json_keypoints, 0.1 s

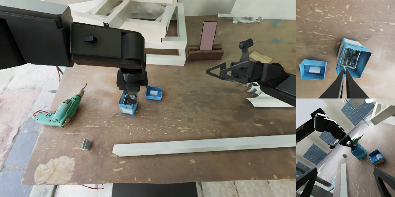R 523 -203 210, 1 100 -1, 70 -1 -71, 99. L 497 94 125, -6 12 -99, -5 99 13, 4. Base. Camera 217 25 560, 51 1 -86, 0 -100 -2
{"right": {"points": [522.6, -323.3, 211.3, 481.5, -202.8, 252.8, 565.1, -203.9, 168.1]}, "left": {"points": [504.2, 78.9, 243.7, 496.2, 105.8, 126.5, 497.4, 81.8, 123.4]}, "base": [0.0, 0.0, 0.000]}

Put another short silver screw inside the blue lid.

{"right": {"points": [522.5, -323.4, 211.3, 481.4, -202.8, 253.0, 565.2, -204.0, 167.7]}, "left": {"points": [527.0, 49.8, 238.3, 517.7, 76.1, 121.2, 519.5, 56.4, 118.3]}}
